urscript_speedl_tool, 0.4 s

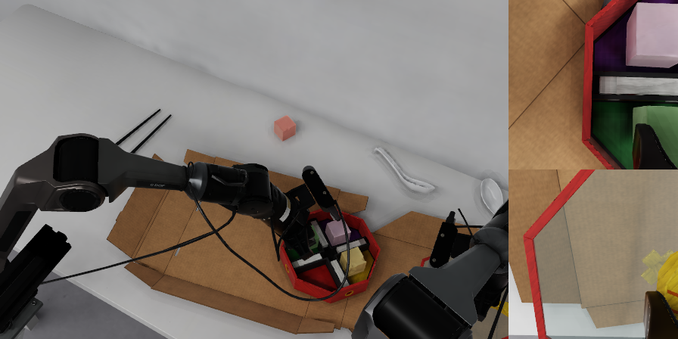R 349 866 413, 3 100 3, 42 -4 91, 24. L 93 925 557, 44 88 17, 36 -1 -93, 26. Camera 984, 0 79 61, 100 0 0

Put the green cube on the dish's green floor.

speedl(in_tool([0.000, 0.000, 0.000, 0.00, 0.00, 0.00]), a=5) # right
rq_move(230) # right
speedl(in_tool([-0.008, 0.000, 0.015, 0.00, 0.00, 0.00]), a=5) # left
rq_move(192) # left
